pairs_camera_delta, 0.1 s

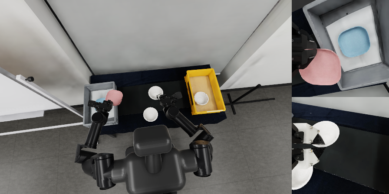R 117 14 1442, -14 -6 99, 35 93 10, 9. L -290 71 1360, 8 2 100, 19 -98 0, 2. Camera 1477, -2 -35 -94

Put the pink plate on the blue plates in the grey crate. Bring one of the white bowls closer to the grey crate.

R: position x=-34 y=+14 z=-4 rotation rx=+0.0 ry=-1.1 rz=-2.7 grip=-4 | L: position x=-21 y=+3 z=+0 rotation rx=+0.0 ry=-1.0 rz=-2.8 grip=-2
